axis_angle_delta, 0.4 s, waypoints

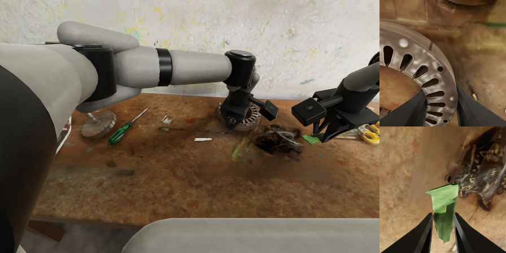R 353 -247 109, 0 1 -100, 96 26 0, 24. L 487 -76 14, 0 0 -100, -87 49 0, 31. Base. Camera 64 58 434, 70 0 -72, 0 -100 0

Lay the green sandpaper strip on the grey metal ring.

right position: 0.0 0.0 0.0; gripper: 0.0
left position: -0.2 -0.4 -0.2; rotation: -0.78 0.01 -0.63 0.6; gripper: 5.6
